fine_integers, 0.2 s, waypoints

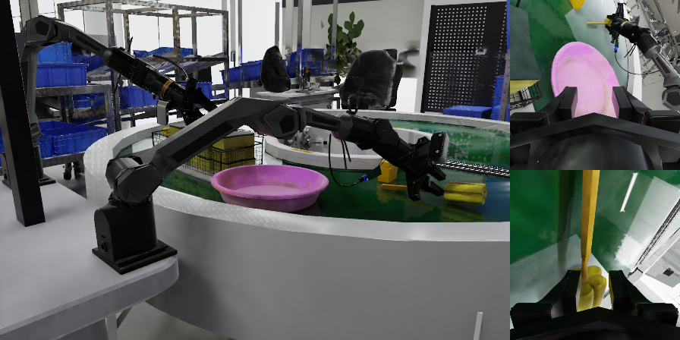R 664 -519 41, 73 -37 -57, 67 29 68, 28. L 350 -71 178, 45 -78 -44, -33 -61 72, 40. Camera -315 -960 327, 65 72 -25, 74 -67 0
66418,-51915,4097,14500,16500,2925,2816,35003,-7056,17841,21041,-1138,7184,3981

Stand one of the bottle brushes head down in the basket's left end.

66419,-51916,4111,14494,16493,2928,2702,35338,-6860,18615,20878,-907,7318,3952
